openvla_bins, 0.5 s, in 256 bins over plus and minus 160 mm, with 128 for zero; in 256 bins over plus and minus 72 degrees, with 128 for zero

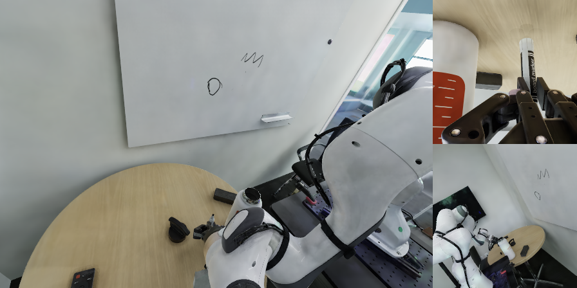R -19 286 604, -17 12 98, -98 -13 -16, 16. Camera 655, 21 -81 -55

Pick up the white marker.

127 133 132 128 127 128 0
